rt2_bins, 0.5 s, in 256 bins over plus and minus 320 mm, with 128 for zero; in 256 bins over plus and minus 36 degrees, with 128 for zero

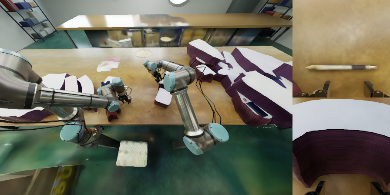R 664 -207 21, -18 -64 -75, -97 26 1, 74. L 331 203 38, 0 0 -100, -24 -97 0, 58. Camera -118 -18 777, 57 1 -82, 0 -100 -1

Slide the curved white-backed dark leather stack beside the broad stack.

0 127 124 128 128 128 128 39 128 128 125 128 128 128 88
